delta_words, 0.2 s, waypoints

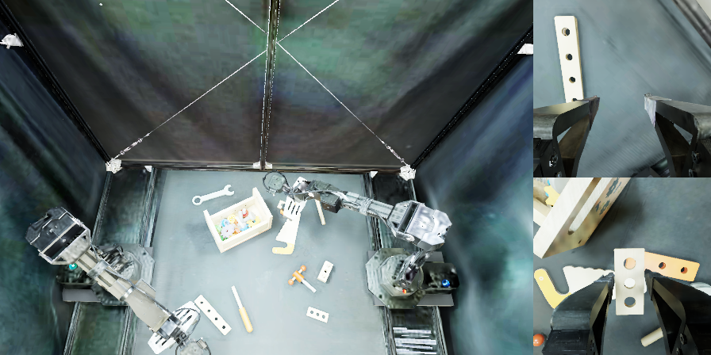R 117 1127 455, -30 94 14, 40 0 92, 29. L -202 1120 53, 11 99 -7, -70 3 -71, 42. Camera 1227, 4 89 45, 100 -4 0

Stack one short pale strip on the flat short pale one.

R right 11 near 41 tipaway 1 ccw 1 close 29 L tipaway 0 open 1
